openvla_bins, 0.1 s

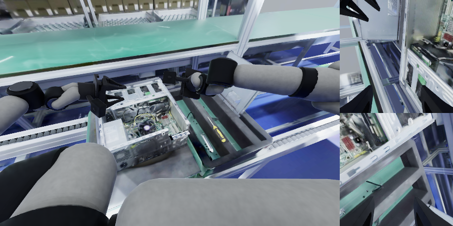R 56 -100 572, -29 4 96, 13 -99 8, 40. L -176 -73 508, 81 -4 58, -34 77 54, 48. Base. Camera 693, 0 -69 -72

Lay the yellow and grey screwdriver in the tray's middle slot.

141 127 129 126 132 135 115 128 128 128 128 128 128 139 128 128 128
